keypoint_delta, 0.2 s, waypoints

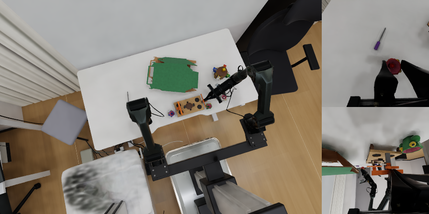R 312 1167 298, -69 58 -43, 52 -1 -85, 0. L -155 1194 241, -32 81 49, 84 0 55, 39. Camera 1255, 0 98 21, 100 0 0

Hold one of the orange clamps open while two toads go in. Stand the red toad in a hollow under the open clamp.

R501501501501500500501500500 L500500500495500496506500503
